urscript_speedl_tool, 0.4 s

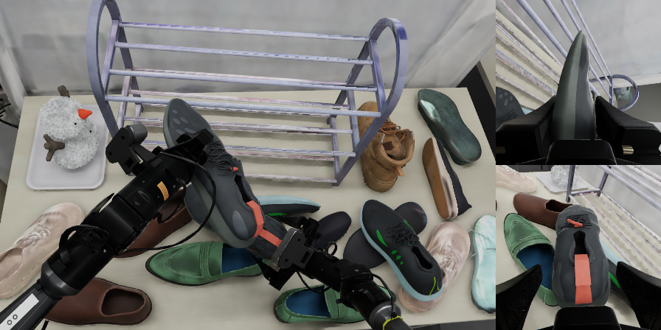R 128 890 253, -62 56 55, 53 -22 82, 99. L -34 623 339, 42 44 79, 54 -83 17, 46. Camera 1046, 8 90 44, 100 -9 0

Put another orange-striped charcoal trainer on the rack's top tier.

speedl(in_tool([-0.031, -0.001, 0.044, 0.04, -0.13, 0.04]), a=5) # right
rq_move(0) # right
speedl(in_tool([0.000, 0.000, 0.000, 0.00, 0.00, 0.00]), a=5) # left
rq_move(255) # left
